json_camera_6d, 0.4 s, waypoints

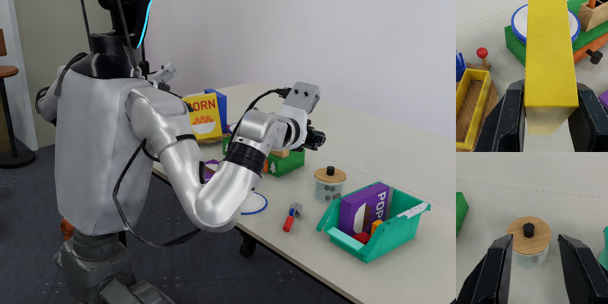R 167 -29 955, 59 7 80, 76 27 -59, 30. L -99 -113 1252, 91 35 23, 10 35 -93, 24. Camera 526, 0 -92 -40
{"right": {"position": [0.167, -0.029, 0.955], "rotation": [0.259, -0.959, -0.113, 0.762, 0.275, -0.586], "gripper": 0.030}, "left": {"position": [-0.099, -0.113, 1.252], "rotation": [0.407, -0.870, -0.278, 0.104, 0.346, -0.932], "gripper": 0.024}}

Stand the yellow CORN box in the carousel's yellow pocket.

{"right": {"position": [0.167, -0.029, 0.956], "rotation": [0.258, -0.959, -0.114, 0.763, 0.275, -0.586], "gripper": 0.030}, "left": {"position": [-0.097, -0.150, 1.299], "rotation": [0.614, -0.609, -0.502, 0.012, 0.643, -0.766], "gripper": 0.000}}
